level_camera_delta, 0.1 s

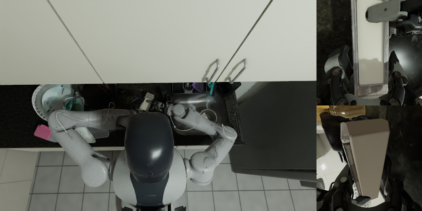R -74 1136 418, -86 31 40, 27 95 -16, 54. L -110 1119 361, 32 81 50, 91 -11 -40, 69. Camera 1379, 0 94 33, 100 0 0

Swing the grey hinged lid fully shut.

R502500498500500500531 L502499499500501500459
